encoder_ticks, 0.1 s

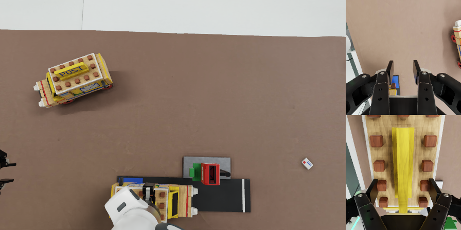R joints -8 2 67 -116 -4 115 -25, 287 59 184, 0 -4 -100, 100 -4 0, 78. L joints 4 -32 -5 -132 -3 102 -83, 393 410 292, 1 0 -100, 100 -8 1, 36. Camera 450 10 878, 15 -2 -99, 0 -100 2
1960,2076,2805,733,1997,3356,1761,78,2090,1686,1986,542,2011,3212,1108,36

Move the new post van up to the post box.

1942,2021,2799,706,2066,3390,1699,38,2090,1686,1986,542,2011,3212,1108,36
